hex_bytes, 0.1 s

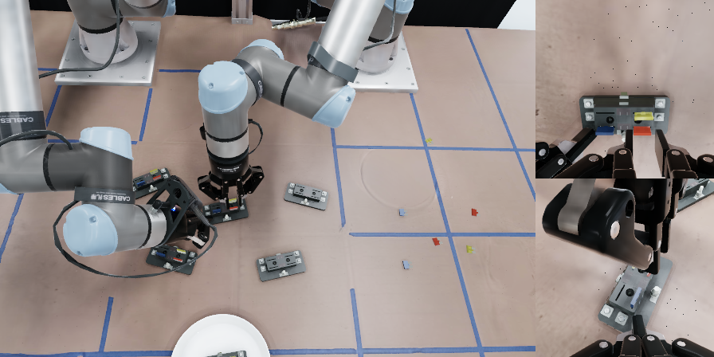R -88 778 341, 47 78 42, 66 0 -75, 0. L -31 747 373, 5 98 -17, 97 -1 24, 22. Camera 798, 5 86 50, 100 -6 0

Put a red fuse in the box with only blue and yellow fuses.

800800800800800800FED7FD7FF8098027F1800EBB
